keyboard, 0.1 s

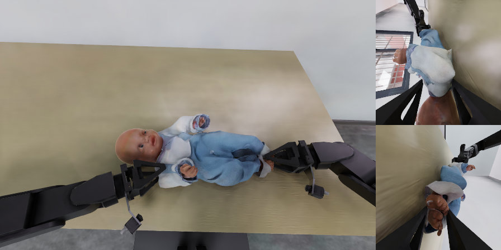R 248 429 128, -96 29 3, -29 -96 7, 38. L -74 403 84, 88 27 39, -23 96 -13, 60. Base. Camera 465, 1 87 50, 100 -1 0

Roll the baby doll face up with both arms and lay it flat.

R> d1 z20 L> w1 z26
